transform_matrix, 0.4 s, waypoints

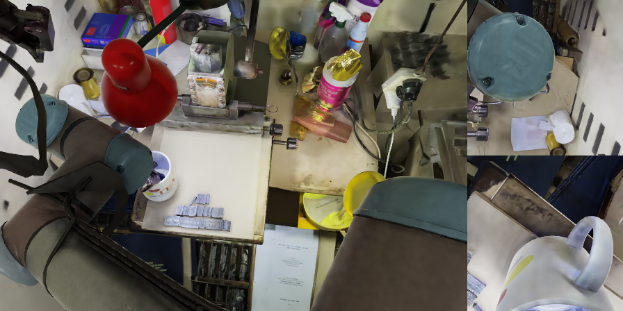R 465 220 195, 22 -28 -93, 78 63 -1, 30. L 461 338 549, 29 26 -92, -19 96 21, 60. Camera 171 5 877, 46 6 -88, 13 -99 0
right matrix: -0.587 0.779 0.219 0.465 0.726 0.627 -0.282 0.220 -0.357 -0.006 -0.934 0.195; gripper: 0.030
left matrix: -0.938 -0.187 0.290 0.461 -0.112 0.960 0.257 0.338 -0.327 0.209 -0.922 0.549; gripper: 0.060

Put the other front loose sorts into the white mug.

right matrix: -0.587 0.778 0.223 0.442 0.726 0.628 -0.279 0.201 -0.358 -0.002 -0.934 0.246; gripper: 0.029
left matrix: -0.938 -0.191 0.288 0.461 -0.117 0.960 0.256 0.338 -0.325 0.207 -0.923 0.549
